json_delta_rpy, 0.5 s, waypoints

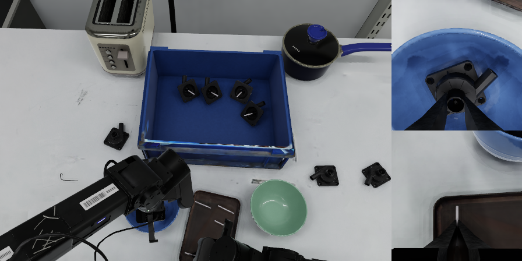R 99 32 14, 17 63 -76, 96 -27 -1, 2. L 208 142 53, 11 7 -99, -98 -15 -12, 16. Camera 41 32 776, 44 1 -90, 3 -100 0

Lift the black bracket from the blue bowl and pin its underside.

{"right": {"position": {"x": 6.4, "y": 5.1, "z": 29.0}, "rotation": {"roll": 3.2, "pitch": -1.3, "yaw": 1.8}, "grip": 0.00}, "left": {"position": {"x": -0.2, "y": -1.1, "z": 23.2}, "rotation": {"roll": -13.9, "pitch": -2.3, "yaw": 0.1}, "grip": 0.00}}
